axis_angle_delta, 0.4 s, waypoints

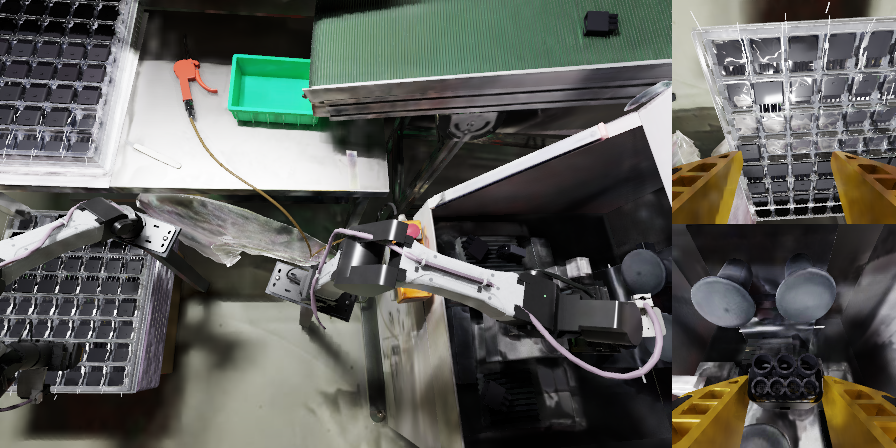R 75 -739 288, 32 -81 -49, -94 -35 -2, 50. L -334 322 -163, 3 5 -100, -27 96 4, 66. Camera -161 -247 956, 34 2 -94, 32 -94 10

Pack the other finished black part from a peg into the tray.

right position: 0.4 8.2 3.1; rotation: -0.44 -0.03 0.90 9.5; gripper: 0.8
left position: 2.3 4.7 11.1; rotation: 0.90 0.33 -0.29 8.2; gripper: 7.3
